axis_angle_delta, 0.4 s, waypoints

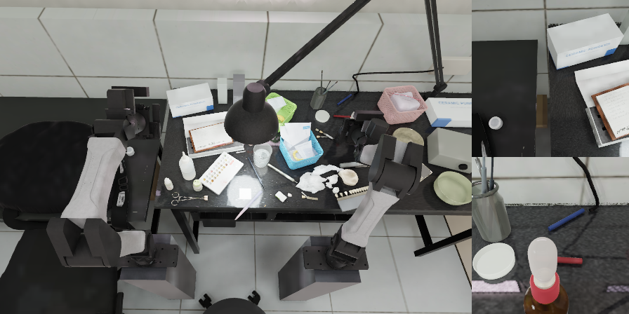R 477 -426 27, 91 0 -41, 0 -100 -1, 64. L 330 303 211, 72 0 -69, -1 -100 -1, 74. Camera -185 24 929, 51 0 -86, 1 -100 1

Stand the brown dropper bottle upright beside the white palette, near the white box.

right position: 2.2 0.3 0.4; rotation: -0.01 -0.96 -0.29 1.8; gripper: 6.4
left position: 0.0 0.0 0.0
